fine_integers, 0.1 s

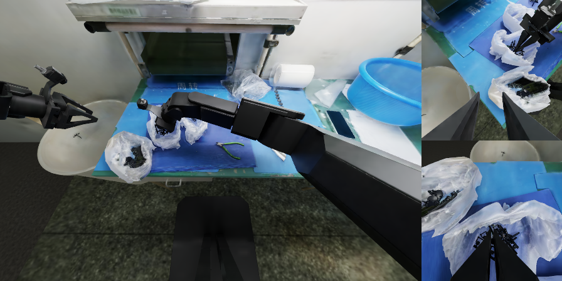R 518 234 56, 6 65 -76, 100 -7 1, 4. L 479 409 171, 41 -39 -82, -70 -72 0, 40. Base. Camera 219 23 463, 49 -1 -87, -1 -100 0
51850,23361,5641,-18856,-17603,-7051,390,47906,40866,17087,25974,-10576,8148,3964,0,0,0

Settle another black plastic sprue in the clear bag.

51883,23212,5541,-18913,-17639,-6993,1690,47904,40868,17085,25982,-10590,8120,4020,0,0,-5
